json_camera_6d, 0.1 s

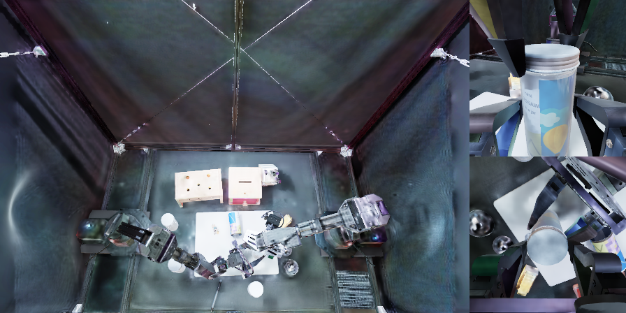R 101 366 1061, -2 45 90, -90 -39 18, 52. L 106 390 1108, 93 -29 23, 36 84 -41, 45. Camera 1237, 2 -45 -89
{"right": {"position": [0.101, 0.366, 1.061], "rotation": [-0.429, 0.805, -0.410, -0.903, -0.392, 0.175], "gripper": 0.052}, "left": {"position": [0.106, 0.390, 1.108], "rotation": [0.074, -0.468, -0.881, 0.362, 0.835, -0.413], "gripper": 0.045}}

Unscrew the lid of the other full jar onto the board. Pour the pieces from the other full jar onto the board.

{"right": {"position": [0.098, 0.365, 1.058], "rotation": [-0.026, 0.896, -0.444, -0.999, -0.036, -0.014], "gripper": 0.011}, "left": {"position": [0.106, 0.388, 1.108], "rotation": [0.074, -0.471, -0.879, 0.365, 0.833, -0.416], "gripper": 0.000}}
